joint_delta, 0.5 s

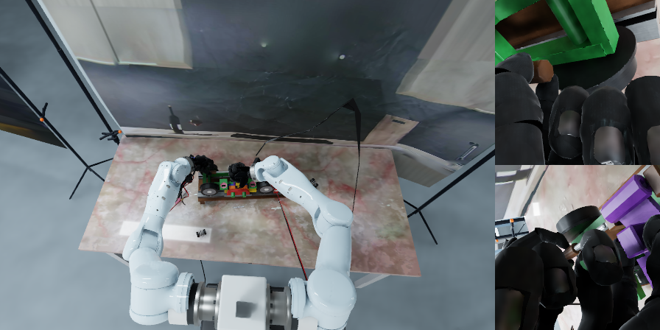R joints -22 -72 8 -60 -117 -22 -39, 559 56 168, 49 7 -87, 8 -100 -4, 11, tips -22 -130 201, -1 -151 183, -6 -127 125, 12 -123 117, 18 -112 91. L joints 54 -60 -66 -70 38 -10 -42, 582 184 157, -12 -70 -70, 96 10 -26, 13, tips -1 134 207, 11 145 193, 4 121 123, 13 120 110, 29 119 94. Camera -91 -23 1274, 54 3 -84, 5 -100 0

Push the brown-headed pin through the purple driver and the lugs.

R495497495501494507507489t500500500i500500500m500500500 L500500500500500500500487t500500500i500501500l500500500
